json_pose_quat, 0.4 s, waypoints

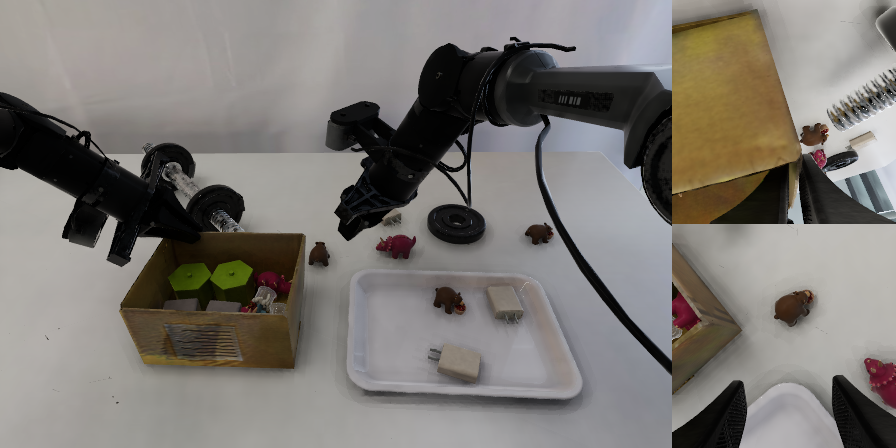R 461 -44 112, 25 39 -89, 76 -64 -7, 50. L 458 183 95, 17 -66 -73, 96 -5 27, 6. Camera -8 -16 457, 80 1 -60, 0 -100 -1
{"right": {"position": [0.461, -0.044, 0.112], "rotation": [0.132, -0.884, -0.402, -0.199], "gripper": 0.050}, "left": {"position": [0.458, 0.183, 0.095], "rotation": [0.329, 0.708, 0.604, -0.160], "gripper": 0.006}}

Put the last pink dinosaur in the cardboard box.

{"right": {"position": [0.518, -0.128, 0.083], "rotation": [0.132, -0.791, -0.557, -0.217], "gripper": 0.055}, "left": {"rotation": [0.329, 0.709, 0.603, -0.160], "gripper": 0.001}}
